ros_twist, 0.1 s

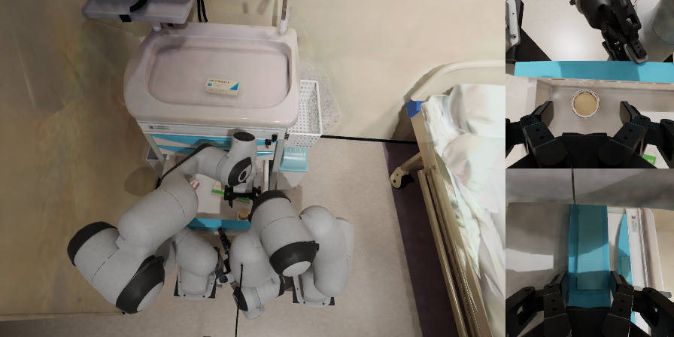R 97 150 169, 88 48 9, -9 -1 100, 49. L 188 68 255, -35 0 -94, -4 100 2, 78. Camera -174 28 1250, 47 1 -88, 6 -100 2

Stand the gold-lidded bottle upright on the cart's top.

right_twist: {linear: {x: 0.000, y: 0.000, z: 0.000}, angular: {x: 0.00, y: 0.00, z: 0.00}}
right_gripper: {position: 0.009}
left_twist: {linear: {x: -0.001, y: -0.001, z: -0.028}, angular: {x: 0.02, y: 0.03, z: -0.02}}
left_gripper: {position: 0.079}
